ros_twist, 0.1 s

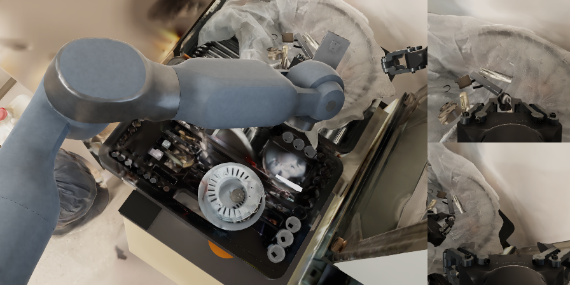R 674 -265 231, 54 -8 -84, 43 -83 36, 103. L 714 -135 40, 66 -13 -74, -17 -98 2, 23. Camera 143 51 870, 36 -4 -93, 29 -95 15

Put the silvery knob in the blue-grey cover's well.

right_twist: {linear: {x: 0.000, y: 0.000, z: 0.000}, angular: {x: 0.00, y: 0.00, z: 0.00}}
right_gripper: {position: 0.103}
left_twist: {linear: {x: 0.000, y: -0.003, z: 0.024}, angular: {x: 0.00, y: 0.00, z: 0.00}}
left_gripper: {position: 0.012}
